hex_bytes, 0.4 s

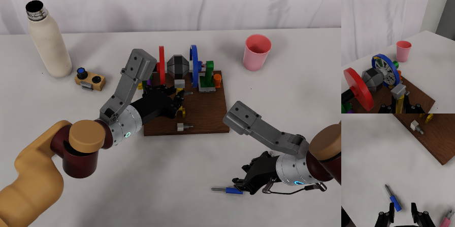R 147 710 274, -37 90 23, 61 5 79, 29. L 15 659 446, 64 37 67, 73 -4 -68, 13. Camera 774, 0 86 51, 100 0 0

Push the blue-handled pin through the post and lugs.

77C7C18448BE7C25BE93D800800800800800800FFF
